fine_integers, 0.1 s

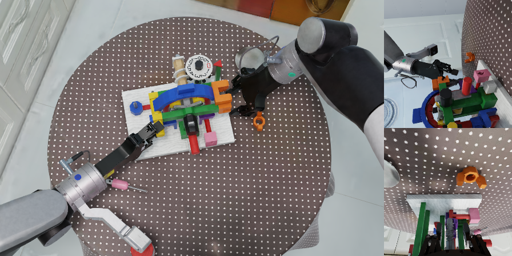R 520 -70 84, -13 51 -85, -97 -25 0, 35. L 435 82 122, 70 -70 -13, -3 15 -99, 16. Camera 123 -6 1075, 32 2 -95, 6 -100 0
52044,-6974,8370,-21687,16757,6108,3491,43507,8154,12232,-6940,18981,-16015,1576

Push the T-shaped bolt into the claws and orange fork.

51870,-6426,7450,-21582,16675,6297,3366,43377,7970,12171,-6932,18997,-16023,0
